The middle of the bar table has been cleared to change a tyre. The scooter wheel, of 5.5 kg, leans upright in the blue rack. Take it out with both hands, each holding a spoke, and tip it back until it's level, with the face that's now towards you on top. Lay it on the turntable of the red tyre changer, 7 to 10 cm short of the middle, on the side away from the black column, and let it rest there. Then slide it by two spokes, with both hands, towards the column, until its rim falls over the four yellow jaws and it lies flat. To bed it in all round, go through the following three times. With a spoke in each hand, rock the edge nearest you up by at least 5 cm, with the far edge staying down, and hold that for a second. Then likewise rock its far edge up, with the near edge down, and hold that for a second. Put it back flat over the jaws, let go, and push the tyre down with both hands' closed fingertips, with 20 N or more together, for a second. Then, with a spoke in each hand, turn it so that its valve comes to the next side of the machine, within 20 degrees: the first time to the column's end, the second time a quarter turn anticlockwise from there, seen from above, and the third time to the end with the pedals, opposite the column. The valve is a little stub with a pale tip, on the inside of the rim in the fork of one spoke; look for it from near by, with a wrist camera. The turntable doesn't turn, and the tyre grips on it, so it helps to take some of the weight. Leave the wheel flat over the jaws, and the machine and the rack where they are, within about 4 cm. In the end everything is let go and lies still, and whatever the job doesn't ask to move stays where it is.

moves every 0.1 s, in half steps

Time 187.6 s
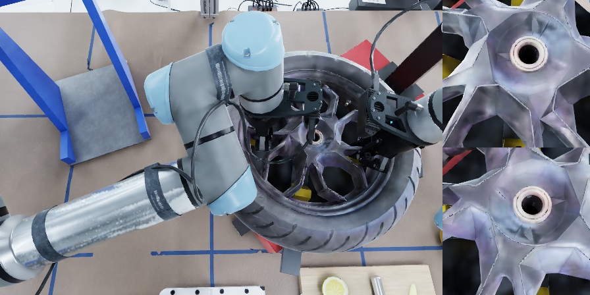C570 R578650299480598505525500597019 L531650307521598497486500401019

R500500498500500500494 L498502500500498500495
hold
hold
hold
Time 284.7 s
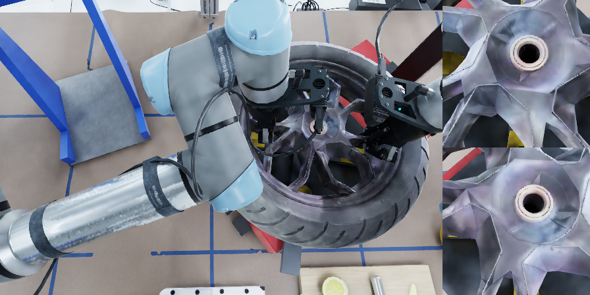C570 R578643301480598505522499597014 L530643309519598499491501400013

R496506498 L506502500
R496506498 L506502500
R496506498 L506502500
R496506498 L506502500
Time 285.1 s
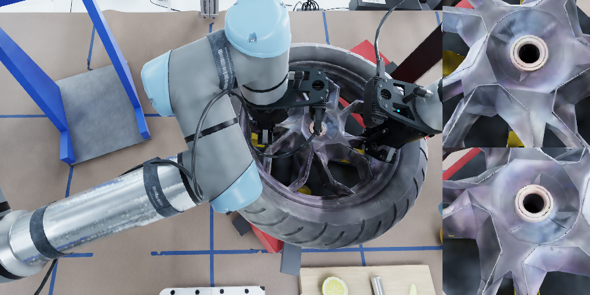C570 R578644301480598505522499597014 L530644309519598499491501400013

R496506498 L506502498
R496506498 L506500500
R496504498 L506500500
R496504498 L506500500
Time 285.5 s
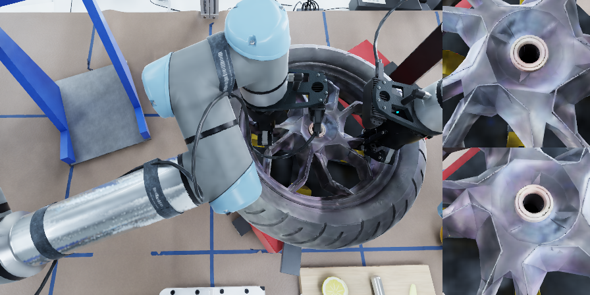C570 R578645301480598505522499597014 L530645308519598499491501400013

R496504498 L506498500
R496502500 L506498500
R496500500504500500490 L504496500504502498490
R496498500506500500490 L506494500506502498490
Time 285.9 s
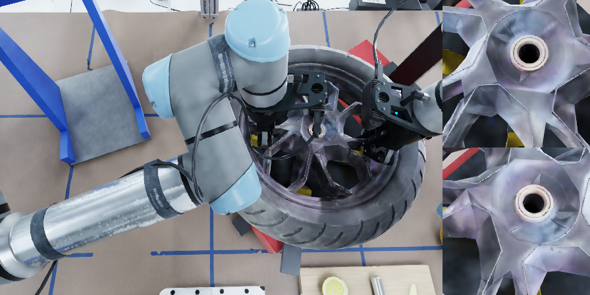C570 R578645301481598505522499597014 L530646308519598499491501400013

R496498500508500500490 L506494502508502496490
R496496500510500500490 L506492502510502496490
R496496500512500500490 L506492502512502496490
R496496500512500500490 L506492502512502496490
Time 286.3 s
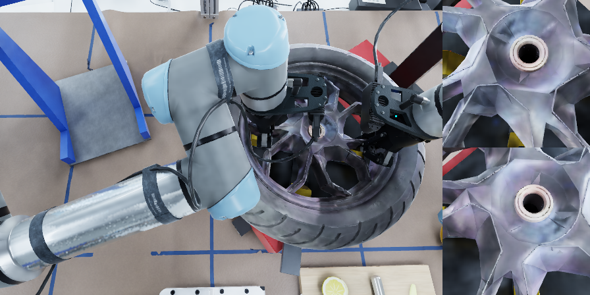C570 R578646301481598509523496597014 L530646308520598502490504401013

R496496500512500500490 L506492502512500496490
R496496500512498500490 L506490500512500496490
R496496500510498500490 L506490500510500496490
R496496500508498500490 L506490500508500496490
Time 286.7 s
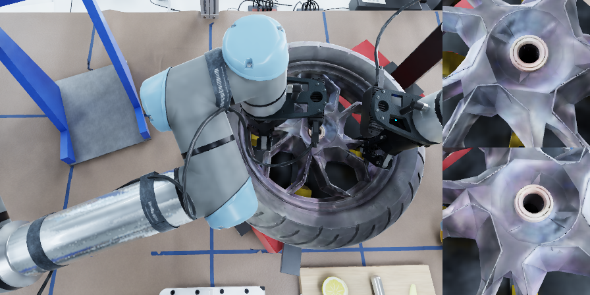C570 R578646301482597513523491597014 L530646308520598507490509401013

R496496500 L506490502506502496490
R496496500 L506490502
R496496500 L506490502
R496496500 L506490502
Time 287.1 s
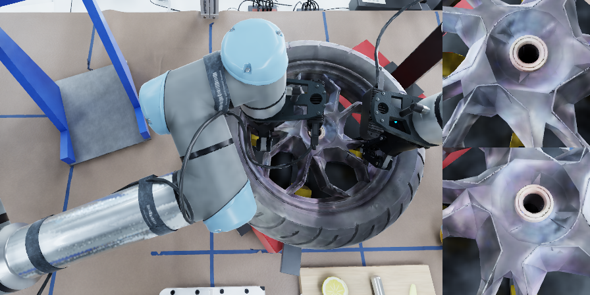C570 R578646301482597514522490597014 L530646308521598508490510401013

R496496500 L506490502
R496496500 L506490502
R496494500 L506490502
R496494500 L506490502
R496494500 L506490502
R496496500 L506490502
R496496500 L506490502
R496496500 L506492502
R496496500 L506490502
R496494500 L506490500
R494492498 L504488500
R494488498 L504484498
R494486496 L504482496
R494484494 L504478496
R494482494 L504476494
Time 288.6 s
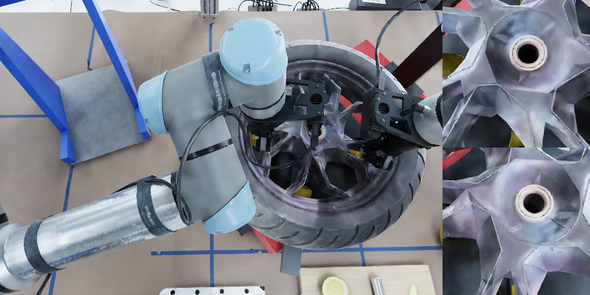C570 R578645301482597514522490597014 L530645308521597508490510401013

R494480494 L504474494
R494480494 L504474494
R496480494 L504474494
R496480494 L506476494
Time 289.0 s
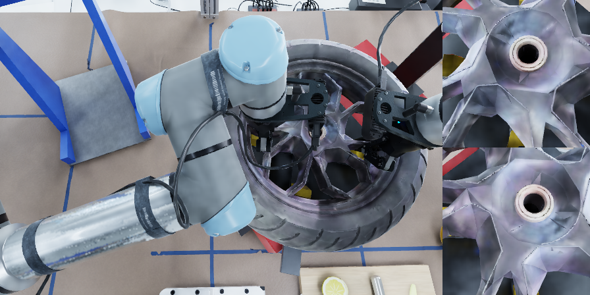C570 R578643300482597514522490597014 L530643307521597508490510401013

R496482494 L506478496
R496484496 L506480496
R496488498 L506484498
R496490498 L506486500
